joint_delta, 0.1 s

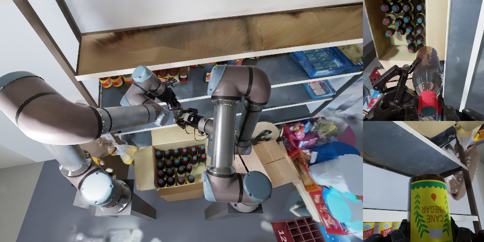R joints 86 -36 143 -251 -40 -29, 448 -1 29, 58 72 -38, -78 62 0, 59. L joints 51 -80 125 -157 -110 42, 446 3 122, 6 -50 -87, 99 11 0, 30. Camera -144 -10 980, 50 -1 -87, -1 -100 0

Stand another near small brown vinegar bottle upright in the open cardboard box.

R499499501502501499467 L500503502494500500470
